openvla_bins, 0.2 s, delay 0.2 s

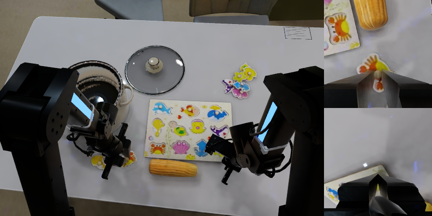R 220 159 836, -5 18 98, -53 83 -18, 0. L -111 160 817, 31 50 81, -30 86 -42, 11. Camera 850, -6 -46 -89

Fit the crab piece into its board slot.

128 128 128 129 129 129 0 160 119 142 129 155 180 0
